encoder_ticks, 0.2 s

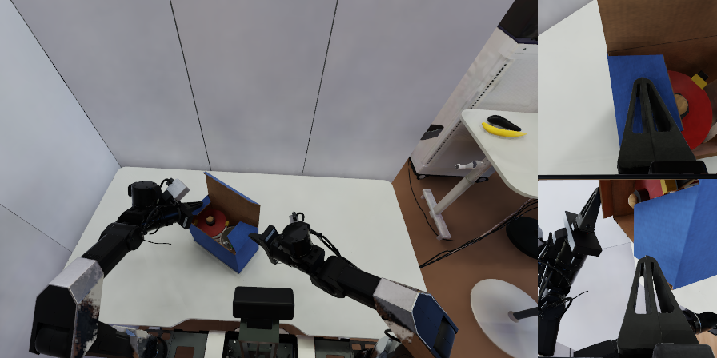R joints 54 96 -66 -8 3 88, 259 38 209, 50 77 -40, -22 -34 -92, 0. L joints -7 87 -64 10 -29 20, 360 211 196, 65 -57 -50, -67 -75 -1, 0. Camera -45 -3 853, 62 1 -78, 5 -100 3
2667,3138,1292,1960,2081,3055,0,1973,3040,1319,2156,1714,2274,0

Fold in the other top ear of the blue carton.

2642,3107,1312,1923,2123,3121,27,1951,3033,1386,2095,1727,2260,0
